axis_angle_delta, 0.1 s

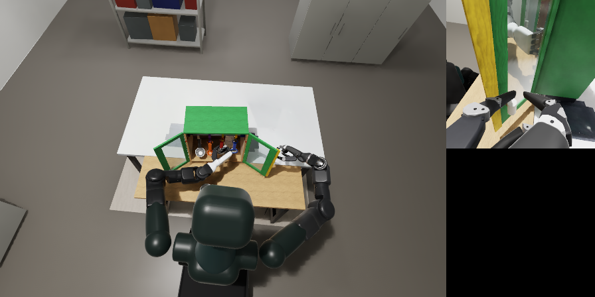R 498 -262 230, -14 92 -38, 98 18 8, 9, tips 20 77 203, 16 109 200, 3 69 135, -20 76 137, -43 84 138. L 559 21 163, 97 13 -18, 12 -99 -7, 16, tips 7 92 184, 9 131 179, 20 97 133, 42 104 129, 65 111 125. Camera -82 -16 1277, 49 2 -87, 9 -100 2

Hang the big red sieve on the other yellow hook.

right position: 0.0 0.0 0.0; rotation: -0.36 -0.63 0.69 0.1; gripper: 0.7; thumb: 0.0 0.0 0.0; index: 0.0 0.0 0.0; little: 0.0 0.0 0.0
left position: -0.1 -0.1 -0.2; rotation: -0.65 0.67 -0.34 0.6; gripper: 0.0; thumb: 0.0 0.0 0.0; little: 0.0 0.0 0.0
